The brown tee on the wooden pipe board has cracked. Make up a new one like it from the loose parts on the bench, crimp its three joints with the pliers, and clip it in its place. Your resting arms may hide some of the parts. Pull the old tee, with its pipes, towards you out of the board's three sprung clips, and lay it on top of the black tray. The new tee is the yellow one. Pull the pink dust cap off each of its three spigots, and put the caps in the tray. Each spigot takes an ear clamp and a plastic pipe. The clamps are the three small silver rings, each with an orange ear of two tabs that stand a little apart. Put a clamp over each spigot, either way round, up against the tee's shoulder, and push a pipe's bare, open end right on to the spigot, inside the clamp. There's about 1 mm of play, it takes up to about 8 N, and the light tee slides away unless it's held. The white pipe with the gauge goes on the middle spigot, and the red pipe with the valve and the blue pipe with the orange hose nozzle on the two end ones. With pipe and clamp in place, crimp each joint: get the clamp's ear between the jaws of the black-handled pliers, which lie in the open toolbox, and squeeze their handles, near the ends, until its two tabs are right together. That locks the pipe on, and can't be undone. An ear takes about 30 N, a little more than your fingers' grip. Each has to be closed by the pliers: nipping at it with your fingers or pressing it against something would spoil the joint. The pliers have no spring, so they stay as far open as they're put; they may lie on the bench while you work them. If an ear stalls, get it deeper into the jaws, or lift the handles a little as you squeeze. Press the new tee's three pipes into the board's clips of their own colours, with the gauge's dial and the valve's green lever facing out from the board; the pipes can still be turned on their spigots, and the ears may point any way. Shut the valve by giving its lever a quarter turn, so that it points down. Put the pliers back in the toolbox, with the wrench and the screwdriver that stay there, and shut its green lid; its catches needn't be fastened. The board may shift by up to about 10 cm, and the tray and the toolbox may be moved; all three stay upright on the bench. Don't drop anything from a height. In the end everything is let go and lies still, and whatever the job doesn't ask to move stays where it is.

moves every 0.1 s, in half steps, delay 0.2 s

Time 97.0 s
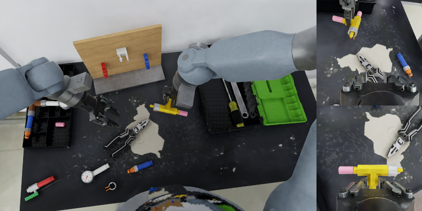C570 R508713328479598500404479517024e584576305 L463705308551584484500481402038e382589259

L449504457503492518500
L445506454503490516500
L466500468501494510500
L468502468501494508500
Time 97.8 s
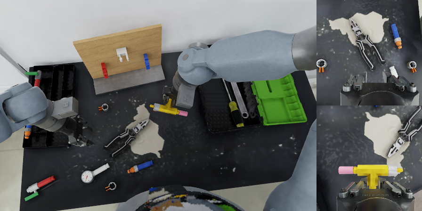C570 R508713328479598500404479517024e584576305 L442708292531595491516485402038e374586238

L450506467505492508500
L447512457505490508500
L468506470504494506500e497494452
L468504472504494504500e506474462
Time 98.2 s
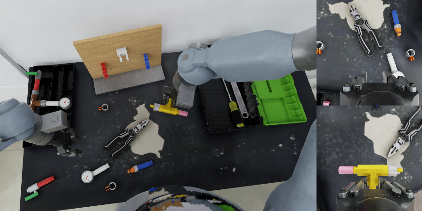C570 R508713328479598500404479517024e584576305 L432710285526596495522489403038e372586226

L448506467506492506500
L444512458506490506500
L464506474506494504500e519452481
L462506474506494504500e525444490
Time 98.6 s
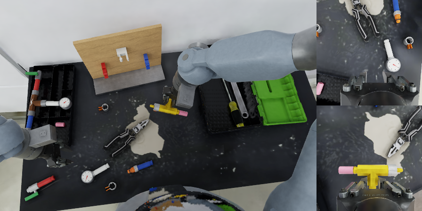C570 R508713328479598500404479517024e584576305 L422713277522598500529494404038e374581215

L450510465506492504500
L441514454506490504500
L460508471504492504500
L460508471504492504500
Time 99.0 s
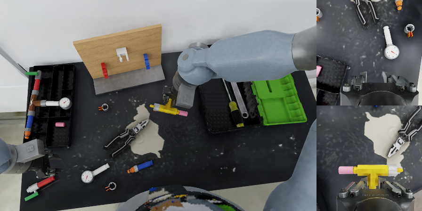C570 R508713328479598500404479517024e584576305 L414714271519598505533499406038e377573212

L450510467506492502500
L440514458506490504500
L454510473506492504500
L463508478504494502500e512480507
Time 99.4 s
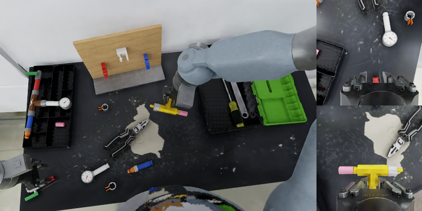C570 R508713328479598500404479517024e584576305 L405717264517598510538503408038e381567209

L463506482504494502500e511484509
L461508478502494504500
L471506482
L477504489504498502500
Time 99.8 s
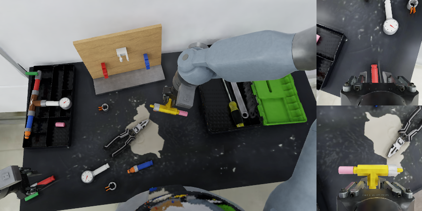C570 R508713328479598500404479517024e584576305 L397719259515598513542506410038e384563209

L478502493
L482502493502496500500
L482500497
L482500497
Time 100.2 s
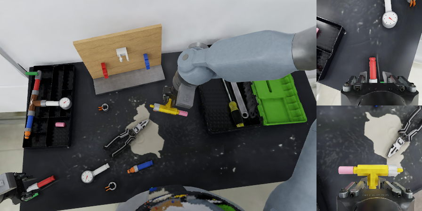C570 R508713328479598500404479517024e584576305 L394720257514598515543508410038e384562209

L484500497
L484502495502498502500
L488500497
L492498501
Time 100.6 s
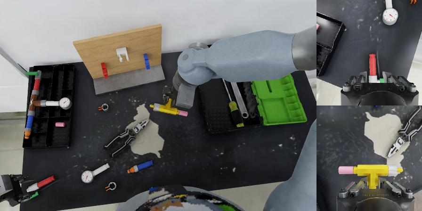C570 R508713328479598500404479517024e584576305 L392720255514598516544508411038e384562209

L494498504
L496498504
L496498504
L496498504
L496498504
L496498504
L496498502
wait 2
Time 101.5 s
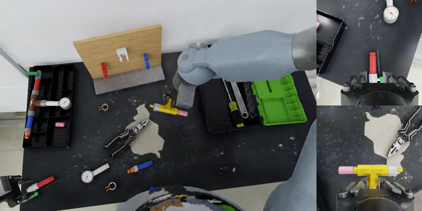C570 R508713328479598500404479517024e584576305 L391720255513598516545508411038e384563209

hold
L502520504506498500495
L503536508508498500494
L510542503506498498500
L504534502
L502520498
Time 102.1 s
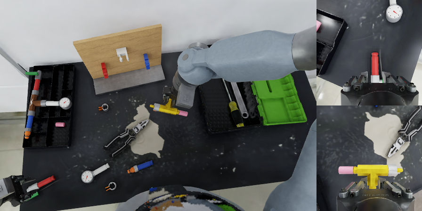C570 R508713328479598500404479517024e584576305 L391724257513597520545513412033e382566209

L502516500502500500500
L502516502
L506518498
L502516500
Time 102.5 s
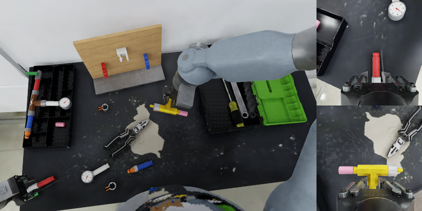C570 R508713328479598500404479517024e584576305 L392728257513597522546514412033e379570209

L504514502
L502512504
L504512504
L502510502
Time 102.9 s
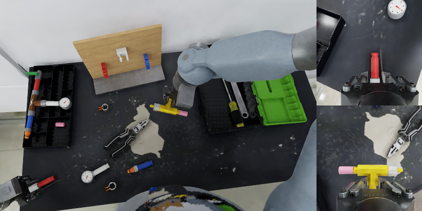C570 R508713328479598500404479517024e584576305 L392731257513597522546514412033e378573209

L502506500
hold
hold
hold
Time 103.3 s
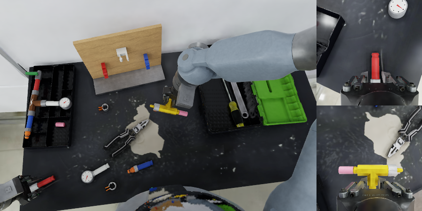C570 R508713328479598500404479517024e584576305 L392733258513597522546514412033e377575209

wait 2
R496500496504486502490 L502500500500500500468
R492500494506470504490 L502500500500500500468
R489498487506464506490 L502500500500500500479
R489496489506466506490 L502500500500500500483
R491496487506466506490 L502500500500500498483
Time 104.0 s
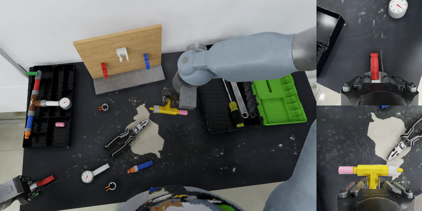C570 R507713327477597500403477502024e584576305 L392733258513597522546514412018e377575209

R491496491508466506490 L502500500500500498483
R491498491508466506490 L500492498
R489498489508466506490 L500482496
R489498487508468506490 L502476496
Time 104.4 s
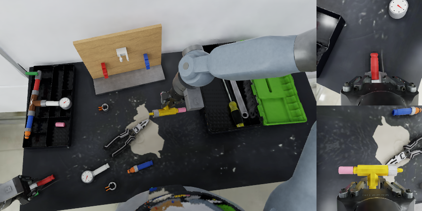C570 R505713326473596499407474476024e585576304 L392732258513597523546514412018e377574209

R487496485508466506490 L506476498
R487496487507466508490 L506476498
R487496489507466508490 L504474498
R489496487510466507490 L504474496
